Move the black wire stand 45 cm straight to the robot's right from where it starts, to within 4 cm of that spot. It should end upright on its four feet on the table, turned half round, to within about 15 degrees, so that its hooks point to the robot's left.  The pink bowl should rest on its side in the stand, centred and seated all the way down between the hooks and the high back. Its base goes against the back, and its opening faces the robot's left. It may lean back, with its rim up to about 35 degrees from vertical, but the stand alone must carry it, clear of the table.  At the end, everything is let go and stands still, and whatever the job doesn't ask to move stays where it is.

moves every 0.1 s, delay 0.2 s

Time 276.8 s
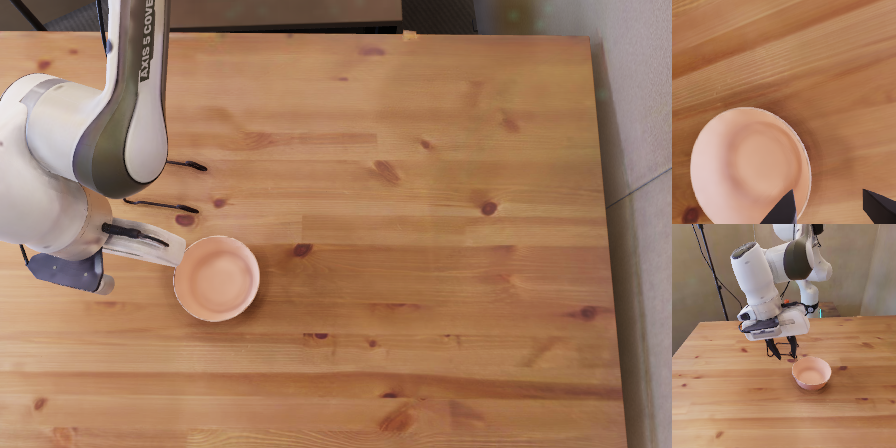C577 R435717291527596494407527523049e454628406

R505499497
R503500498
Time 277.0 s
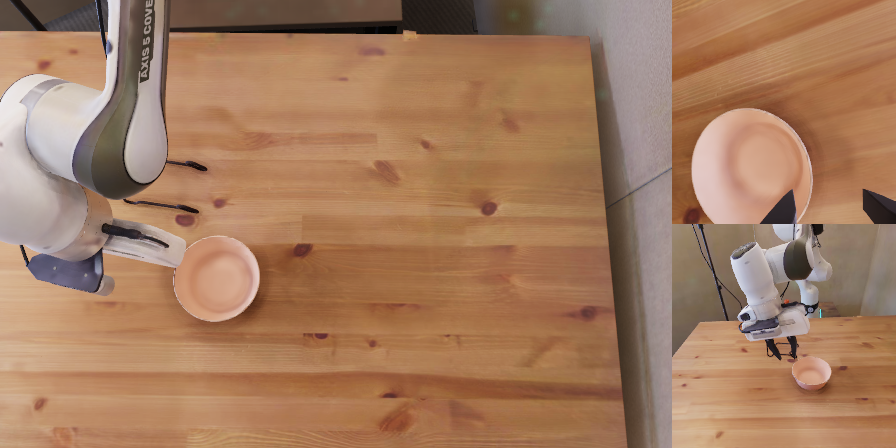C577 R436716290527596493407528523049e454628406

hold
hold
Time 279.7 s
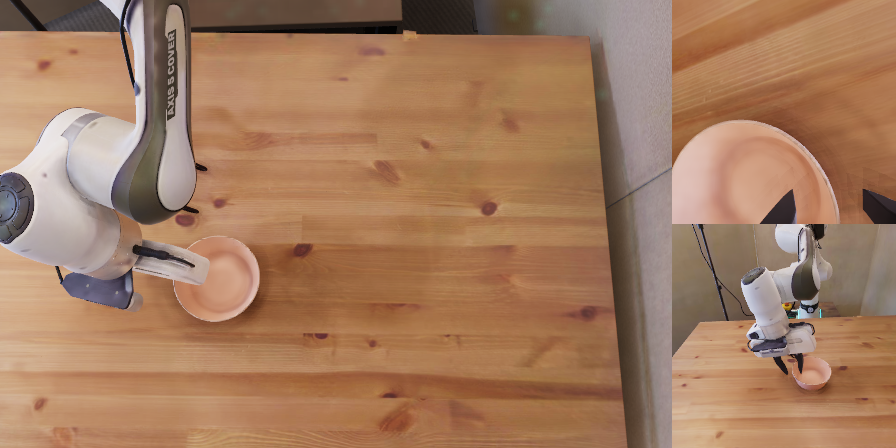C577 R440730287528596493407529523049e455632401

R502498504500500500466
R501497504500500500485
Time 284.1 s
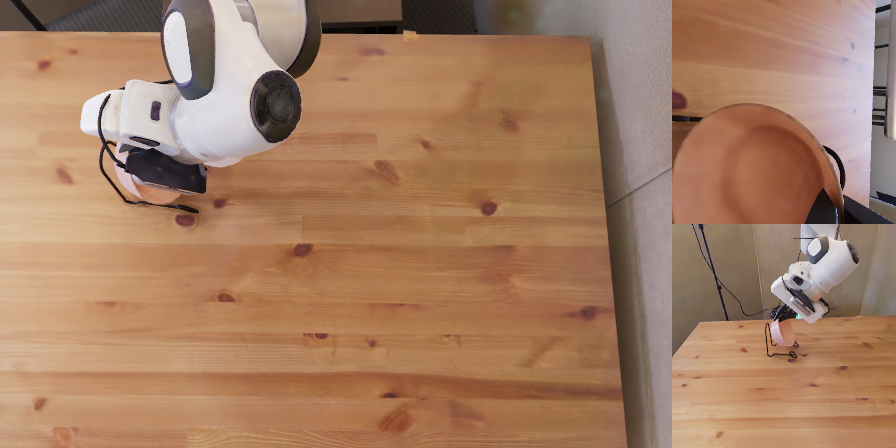C577 R424703327430571512429430499005e471613431

R495494491496501502496
R495493491496502502496
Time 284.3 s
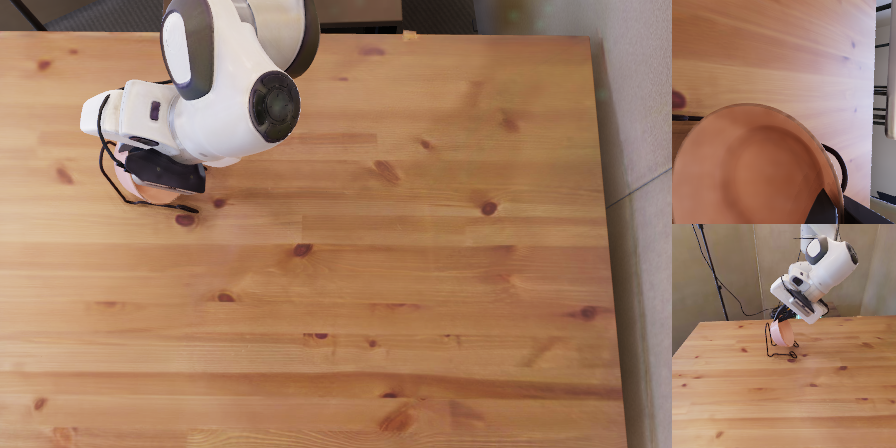C577 R424703327430571512429430500005e471613431

R495492491496502502496
R495492491496502502496
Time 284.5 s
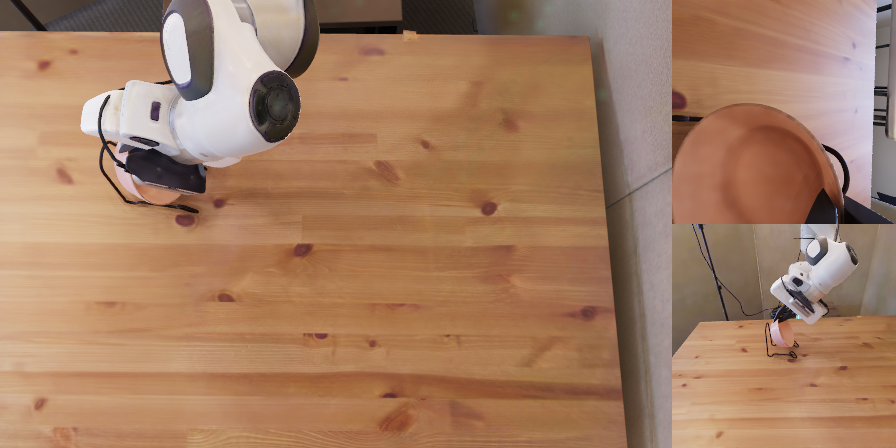C577 R424704328430571511429430500005e471613431

R496492492496501502496
R498494493
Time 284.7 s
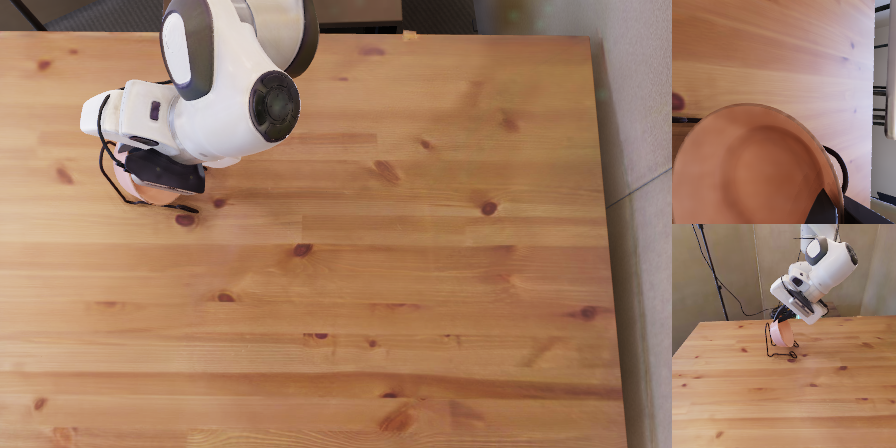C577 R423703327430570511429429501005e471613431

R500496495
R501498497
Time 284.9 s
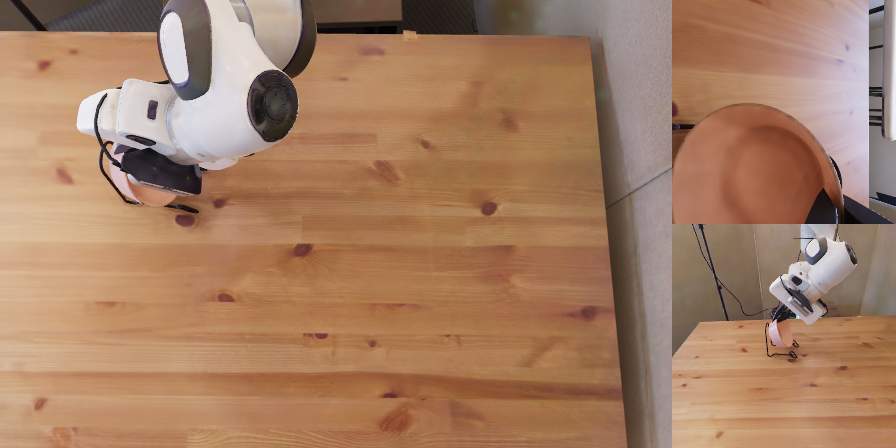C577 R423702326429570510430429503005e471613431

R501499498
hold
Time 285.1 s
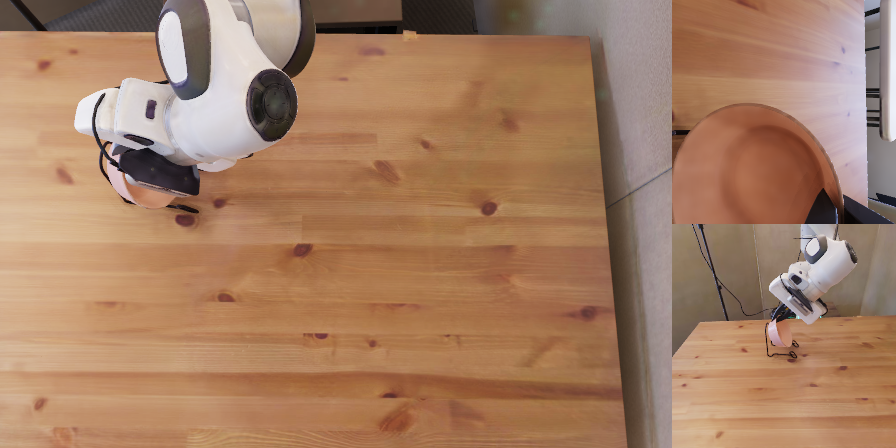C577 R423701326429570509430429504005e471613431

hold
hold
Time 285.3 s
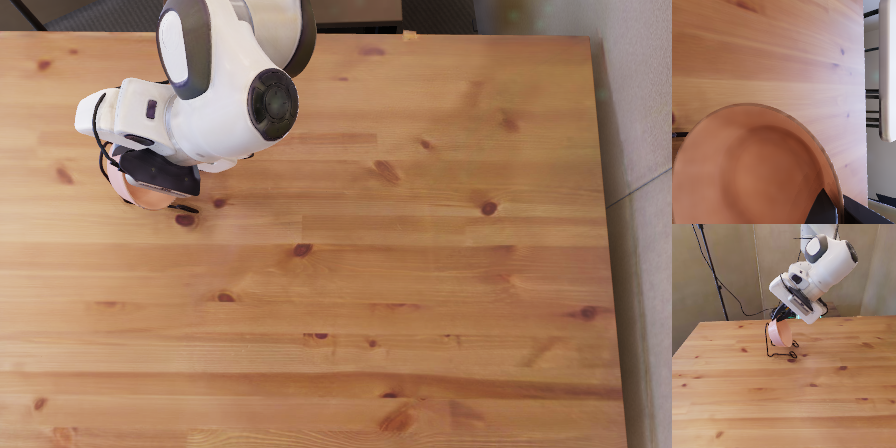C577 R423701325429570509430429504005e471613431

hold
R497507501
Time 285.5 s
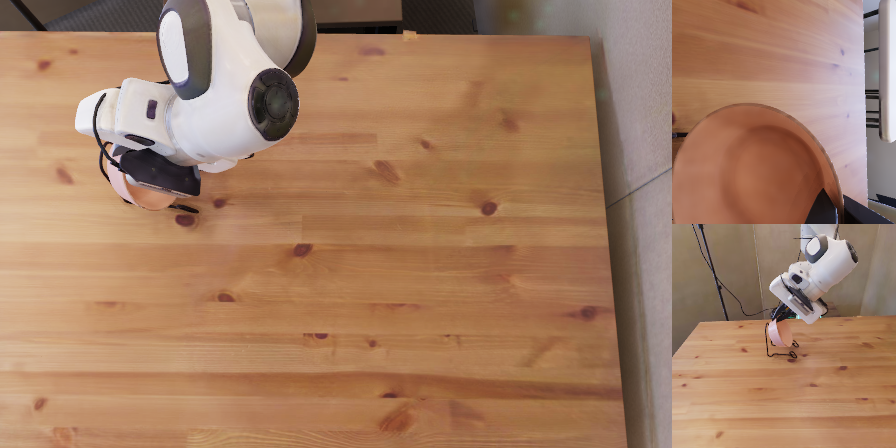C577 R423701325429570509430428503005e471613431

R495512501
R494517501
R494519501
R496516502
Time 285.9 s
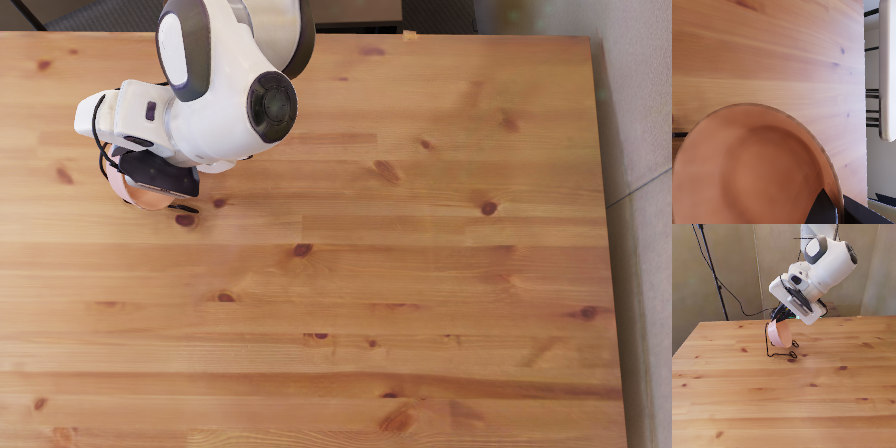C577 R422703325429570510430428503005e471614430

R497514502
R498512503
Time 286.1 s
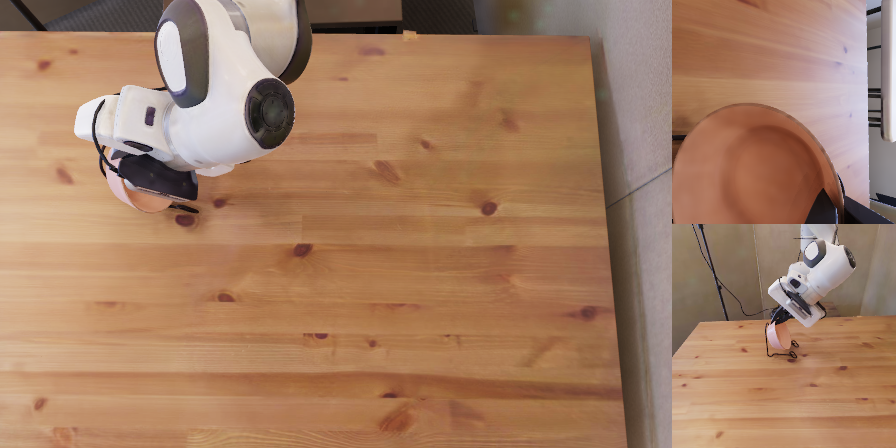C577 R421705325429569510431428503005e470614429

R498511503
R498512503
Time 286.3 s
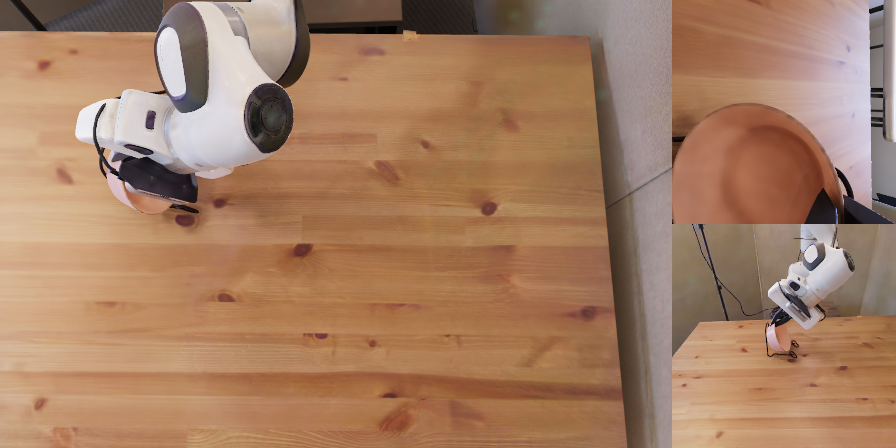C577 R421707325429569510431428503005e470614428

R498513503
R498512503
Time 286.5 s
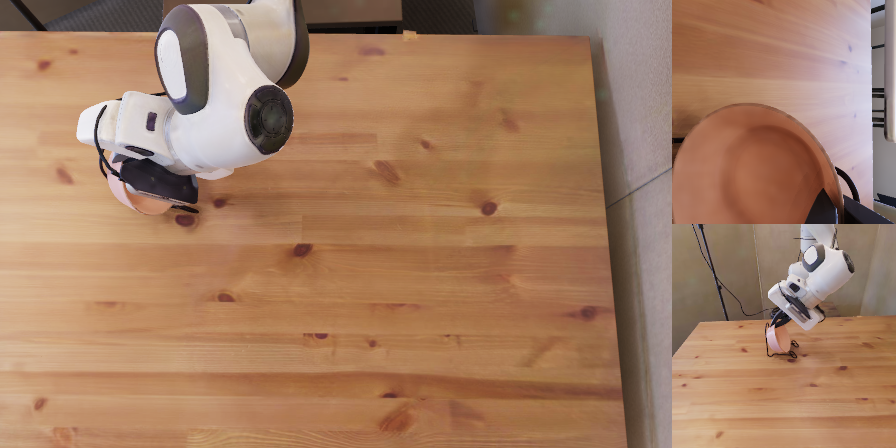C577 R420708325429569510431428503005e470614428

R499509503
R499507503
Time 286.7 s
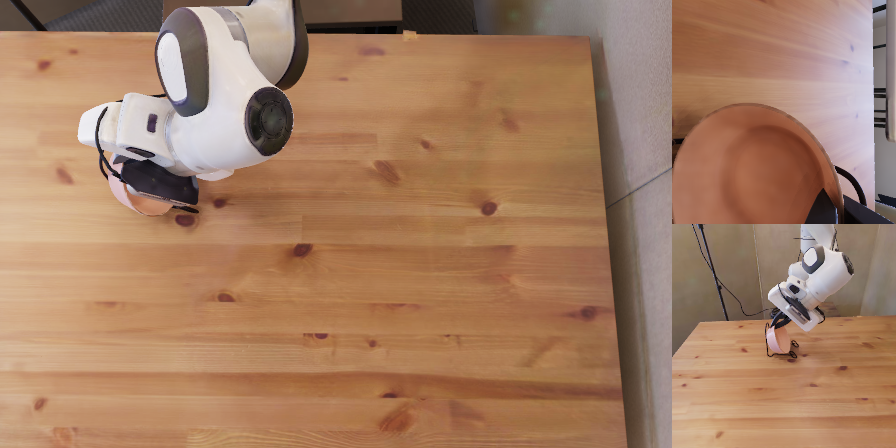C577 R420709325429569510431428503005e470615427

R499505503
R499504503
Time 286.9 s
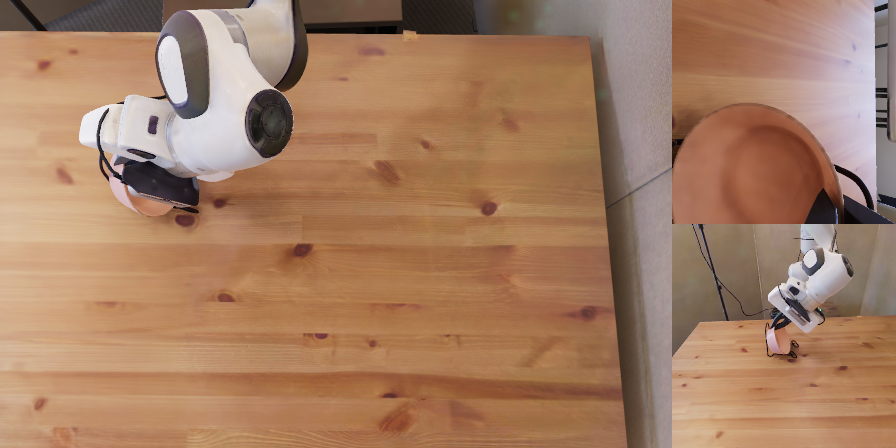C577 R420710325429569510431428503005e470615427

R499504503
R499504503
R499504503
R500503504
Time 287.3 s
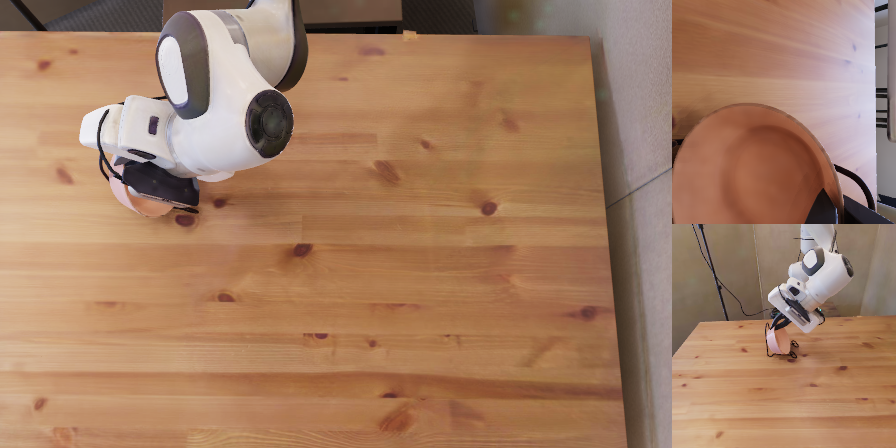C577 R420710325428569510431428503005e470615427

R500502503
R501501503
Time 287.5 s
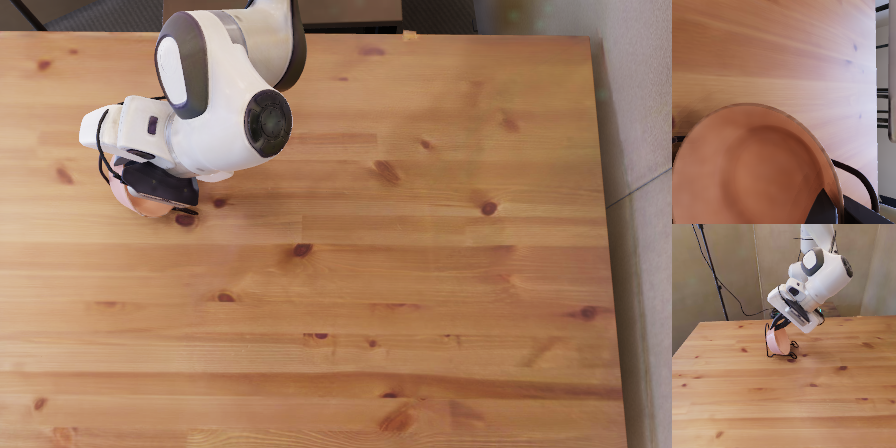C577 R420711325429569510431428503005e470615427

R501501503
R501501503
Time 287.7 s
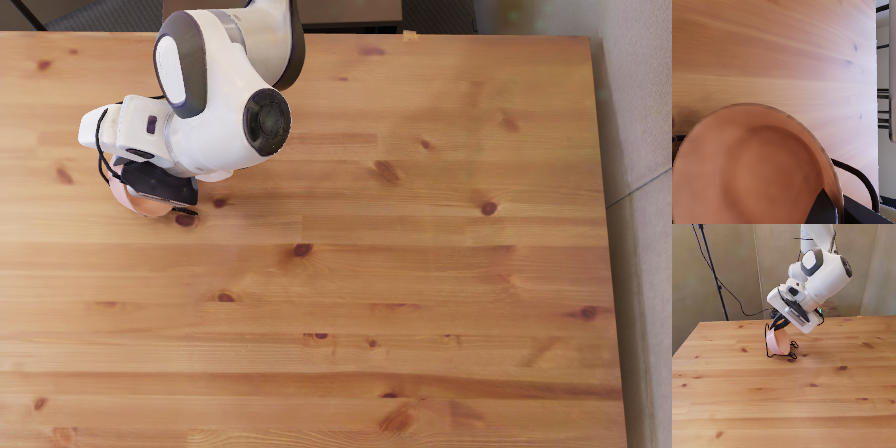C577 R420711325429570509430428503005e470615427

R501501503501501500521
R501501502501501500521
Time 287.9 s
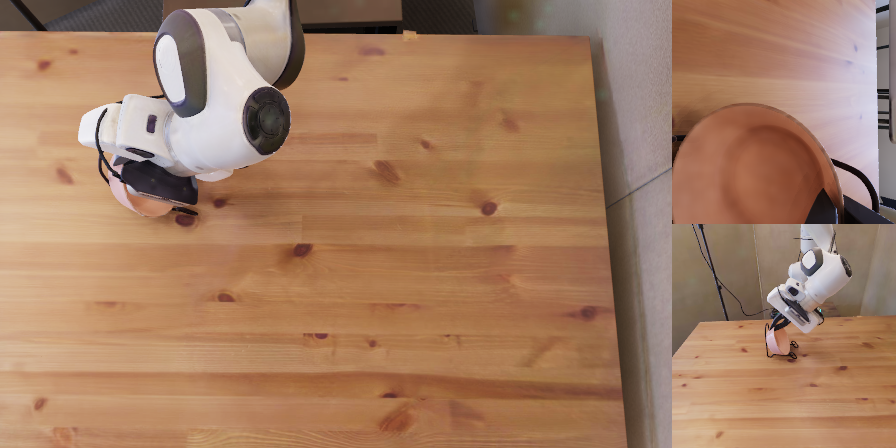C577 R420711325429570509430428503005e470615427

R501500501501501500514
R501497499
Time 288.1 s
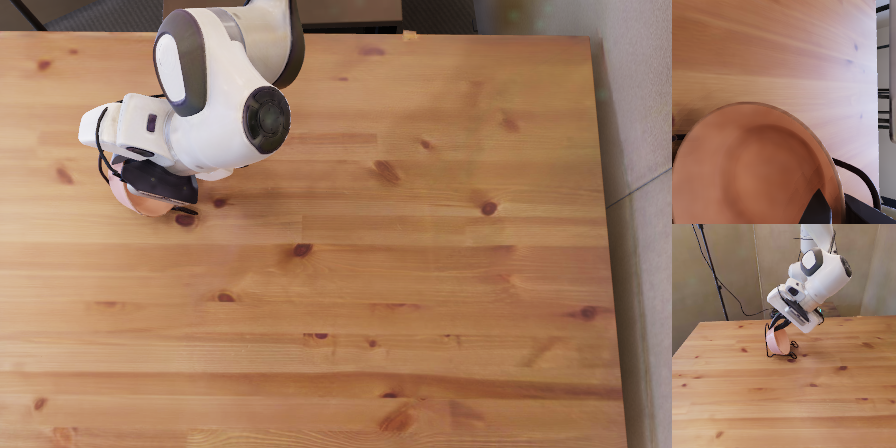C577 R420711326429570510430428503023e470615427

R501496497
R501496497
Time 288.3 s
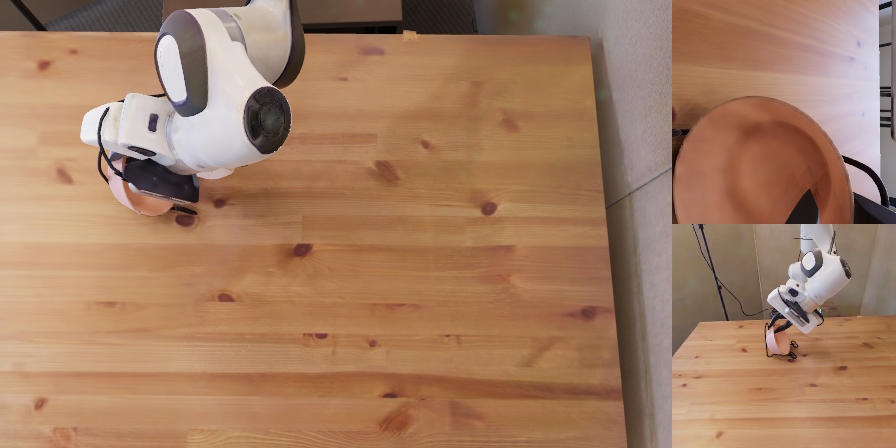C577 R420712326429570510430428503024e470615427

R500496498
R508489497
R515482497
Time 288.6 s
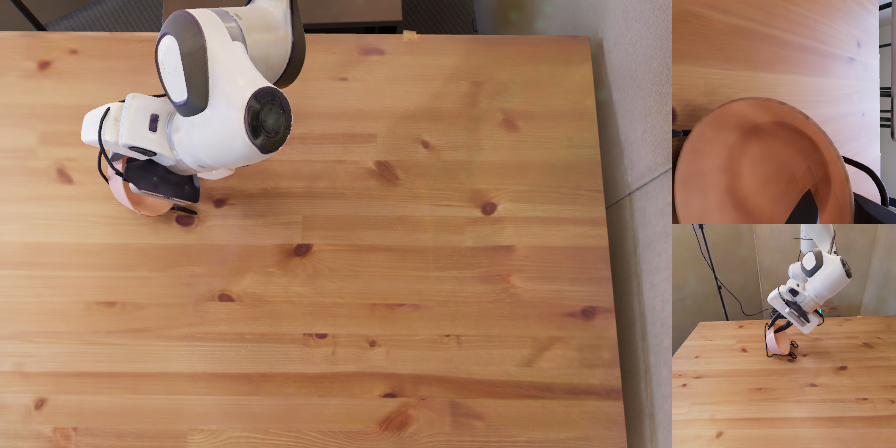C577 R420712326429570509430428503024e470615427

R526471497
R534461497
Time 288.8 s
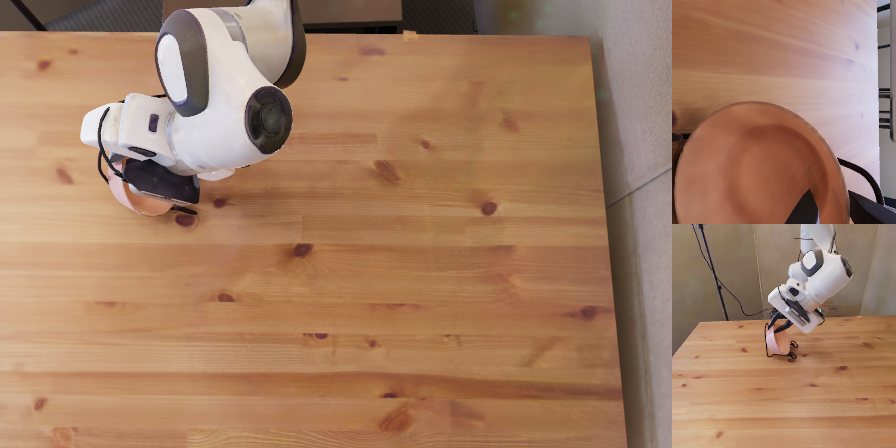C577 R421710325429570509430428504024e470614428

R534453498502500499540
R531448499502499499540
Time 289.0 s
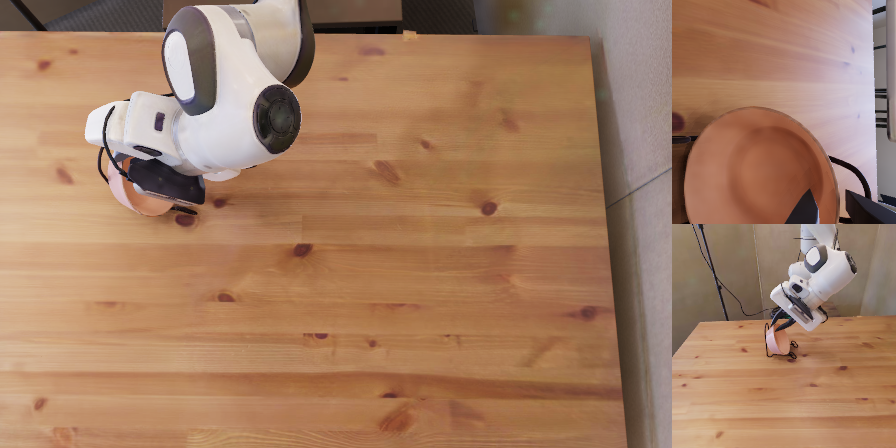C577 R425705324429570509431428505024e471614428

R521453501503499499540
R514461502503499499525
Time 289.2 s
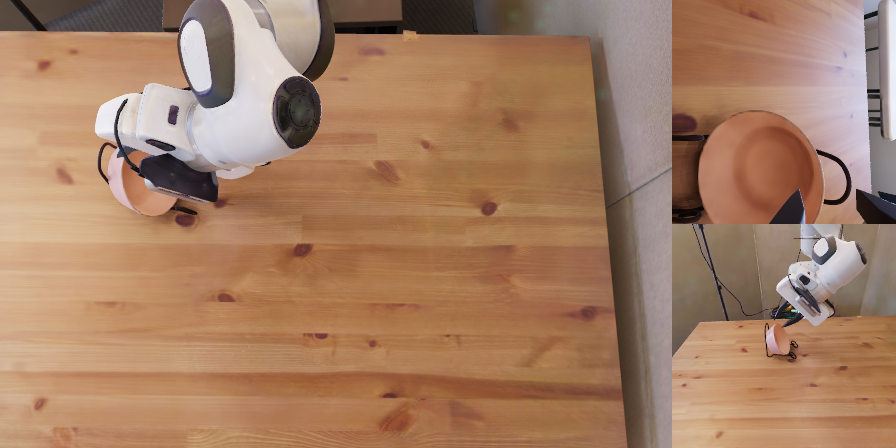C577 R431698323429570509431428506059e472614430

R507477503504499499511
R503490502504499499500
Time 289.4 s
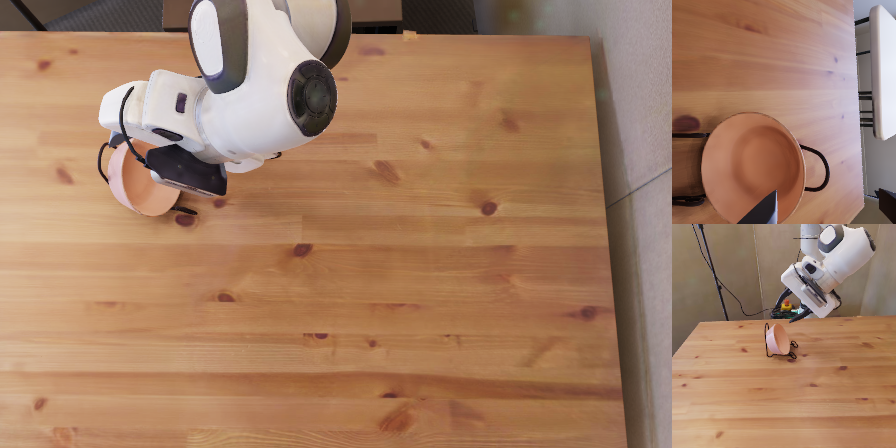C577 R433691323429569508431428506081e473613432

R502498502504499499500
R502501502504499499500
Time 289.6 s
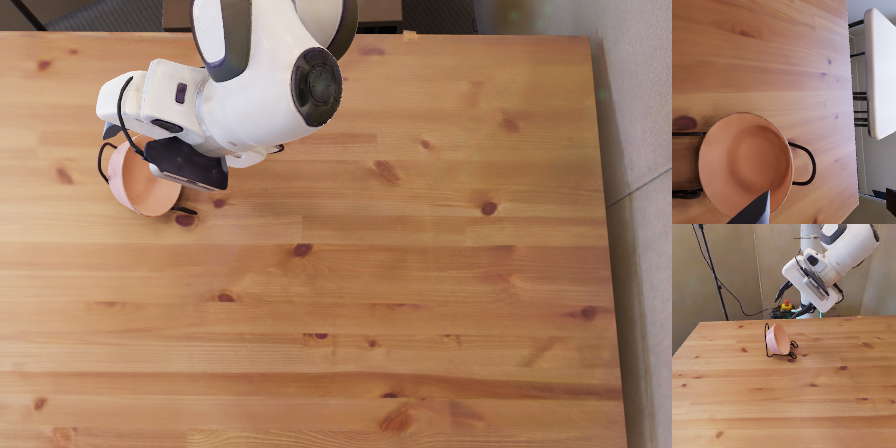C577 R434688323429570508431428506082e473613433

R502501502504499499500
R502501502504499499500
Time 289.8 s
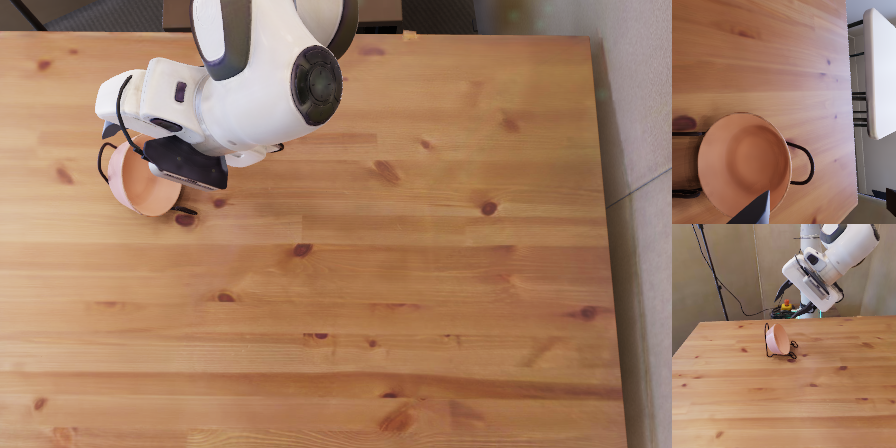C577 R434688323429570508431428506082e473613433

R501500501503499499500
hold
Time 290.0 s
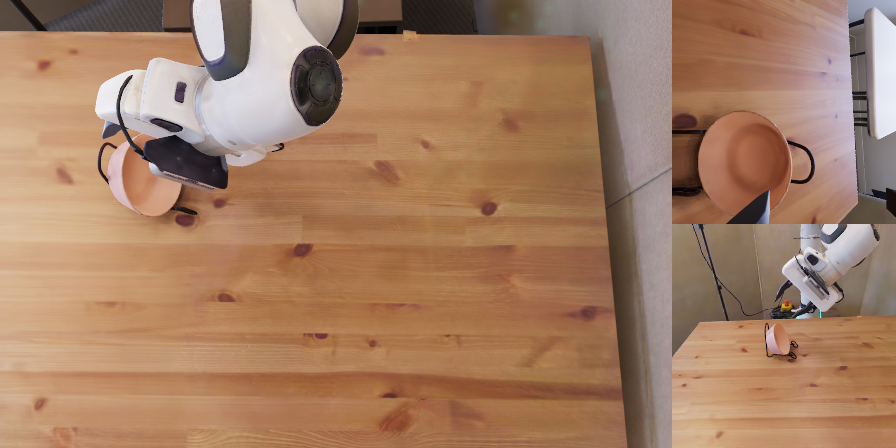C577 R434688324429570509430428505082e473613433

hold
hold
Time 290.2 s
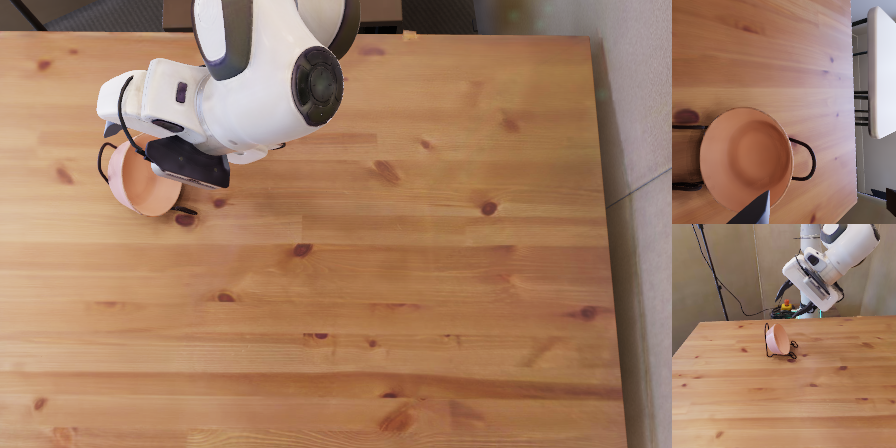C577 R434688324429570509430429504082e473613433

hold
hold
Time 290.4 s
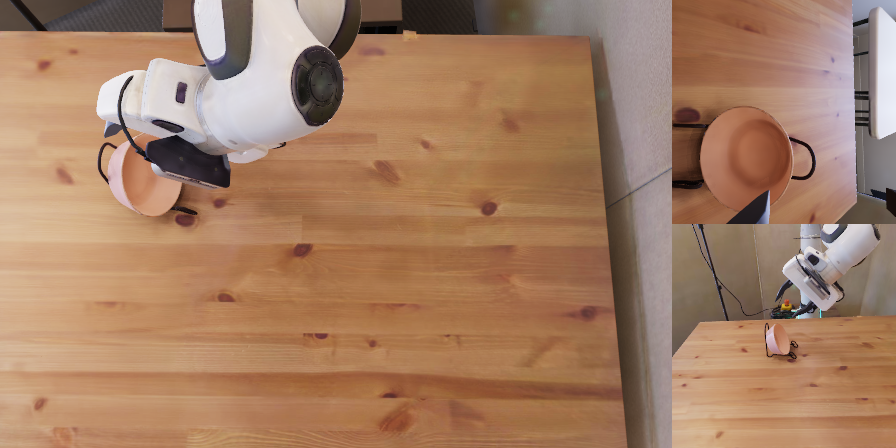C577 R434688324429570509430429503082e473613433

hold
hold
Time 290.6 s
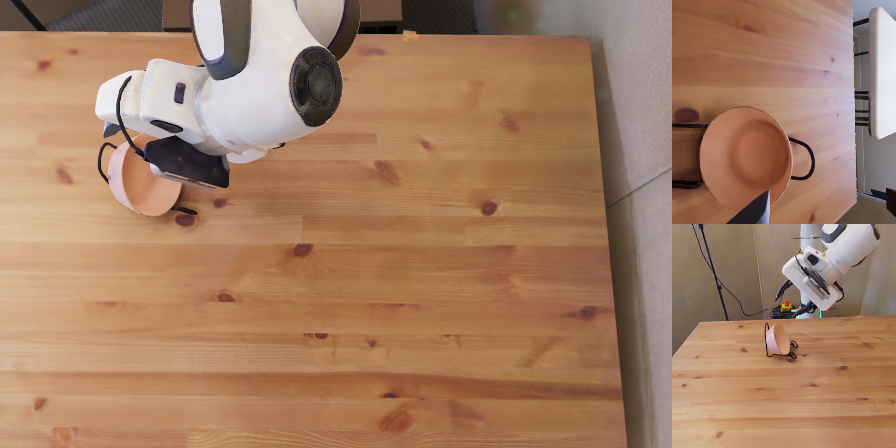C577 R434688324429570510430429503082e473613433

hold
hold
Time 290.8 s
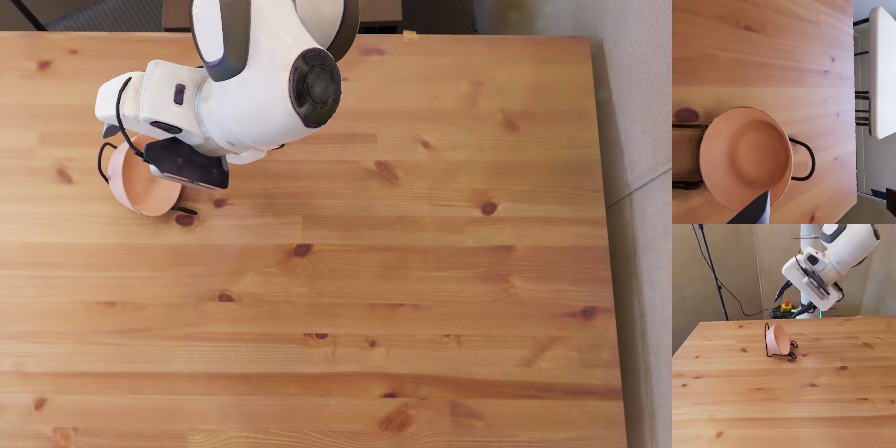C577 R434688324429570510430429503082e473613433

hold
hold
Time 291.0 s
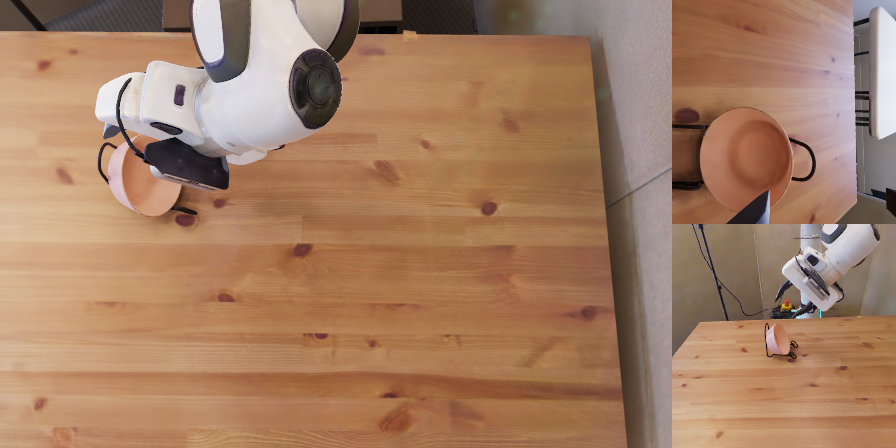C577 R434688324429570510430429503082e473613432

hold
hold
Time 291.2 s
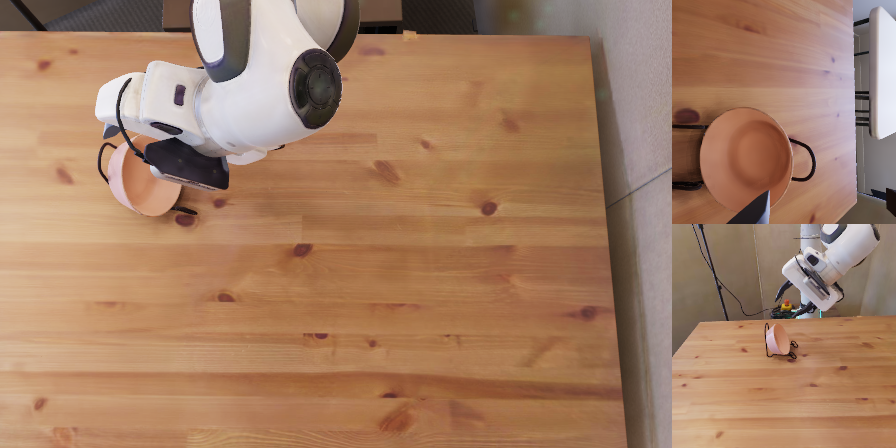C577 R434688324429570510430429503082e473613432

hold
hold
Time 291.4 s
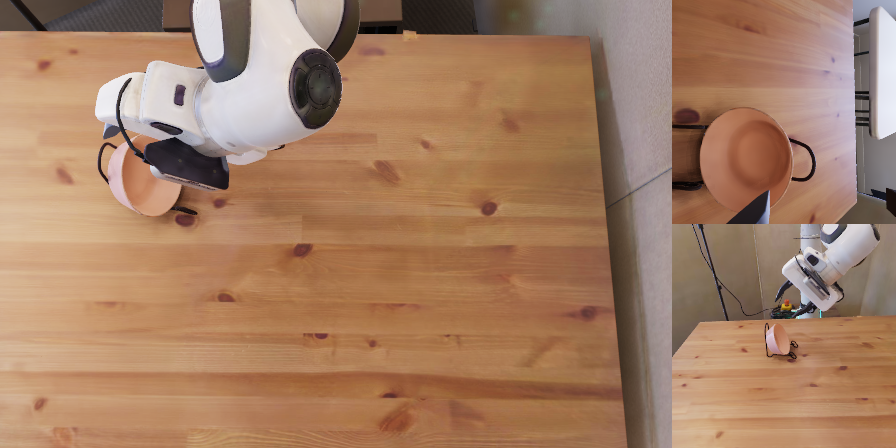C577 R434688324429570510430429503082e473613432

hold
hold
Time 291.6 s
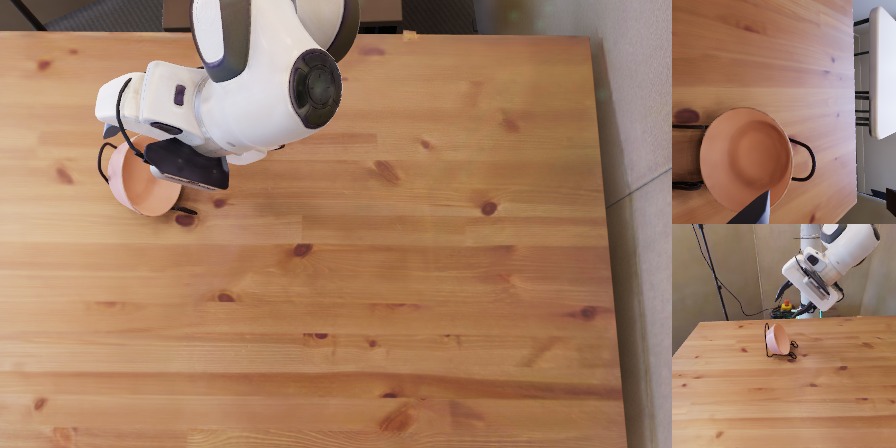C577 R434688324429570510430429503082e473613432

hold
hold
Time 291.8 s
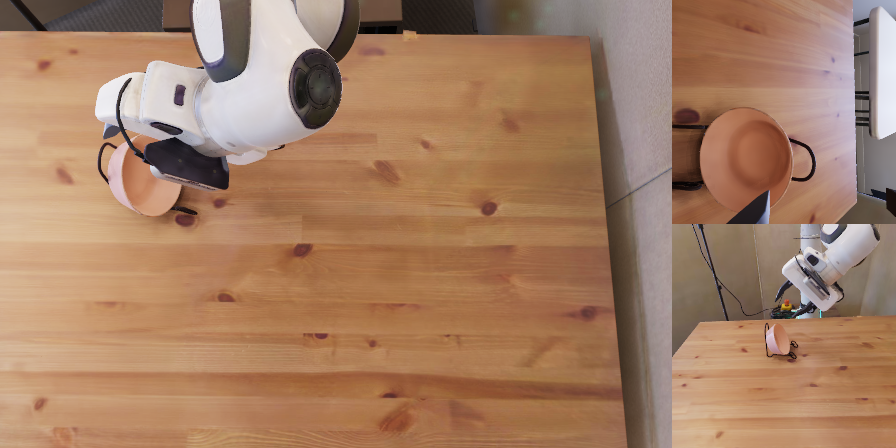C577 R434688324429570510430429503082e473613432

hold
hold
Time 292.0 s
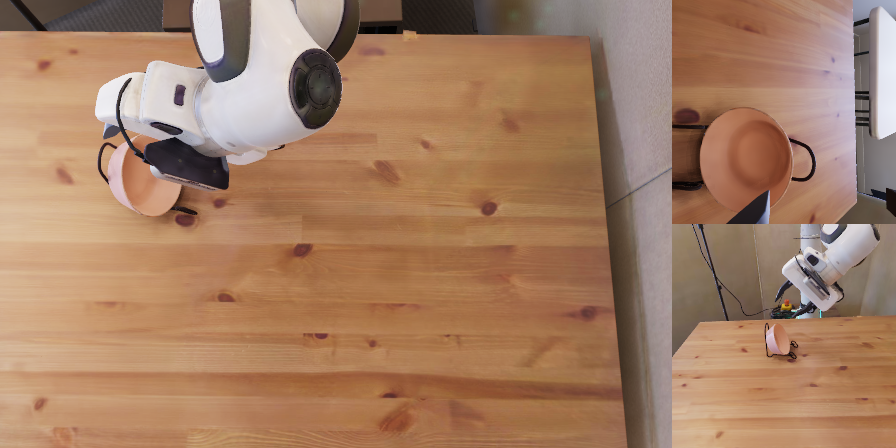C577 R434688324429570510430429503082e473613432

done
